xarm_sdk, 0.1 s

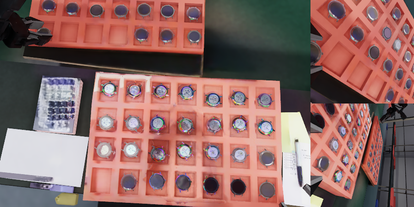R 207 -323 156, 75 60 -29, 63 -78 0, 69. L 590 390 134, 40 -46 -79, -76 -66 0, 42. Camera 212 23 948, 24 2 -97, 10 -99 0
right.set_servo_cartesian([206.6, -323.1, 156.1, -179.8, -73.4, 38.7])
right.set_gripper_position(552)
left.set_servo_cartesian([590.0, 389.9, 133.8, -179.8, -37.9, -49.1])
left.set_gripper_position(336)

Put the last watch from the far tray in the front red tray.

right.set_servo_cartesian([206.7, -323.2, 156.2, -179.7, -73.3, 38.6])
right.set_gripper_position(557)
left.set_servo_cartesian([558.4, 372.0, 139.5, -179.9, -37.9, -50.6])
left.set_gripper_position(221)
